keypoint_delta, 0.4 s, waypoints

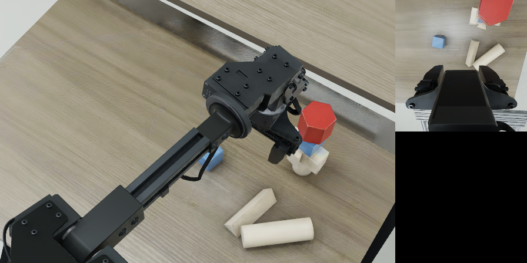R 69 667 360, -6 100 6, 81 8 -58, 56. Camera 844, 0 88 48, 100 0 0

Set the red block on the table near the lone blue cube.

R558496534558502532540490510
